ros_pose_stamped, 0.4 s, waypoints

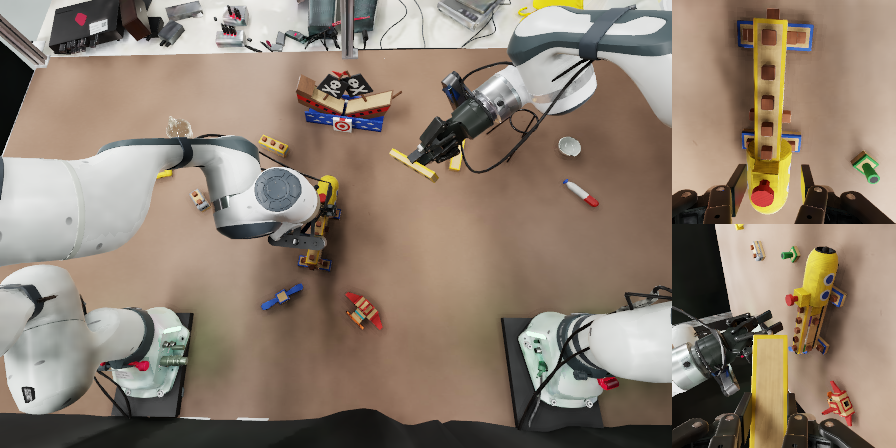R 382 -151 281, -46 77 -45, -1 -51 -86, 31. L 307 98 152, 26 -4 -97, 10 99 -1, 49. Camera 10 0 946, 31 4 -95, 1 -100 -4
right_pose: {position: {x: 0.3821, y: -0.1512, z: 0.2809}, orientation: {x: -0.844, y: -0.113, z: 0.207, w: 0.482}}
right_gripper: {position: 0.0310}
left_pose: {position: {x: 0.3070, y: 0.0979, z: 0.1518}, orientation: {x: 0.051, y: 0.990, z: -0.012, w: 0.130}}
left_gripper: {position: 0.0490}

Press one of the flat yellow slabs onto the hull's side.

right_pose: {position: {x: 0.3827, y: -0.1521, z: 0.2888}, orientation: {x: -0.844, y: -0.119, z: 0.199, w: 0.484}}
right_gripper: {position: 0.0000}
left_pose: {position: {x: 0.3040, y: 0.0866, z: 0.1377}, orientation: {x: 0.078, y: 0.988, z: -0.009, w: 0.132}}
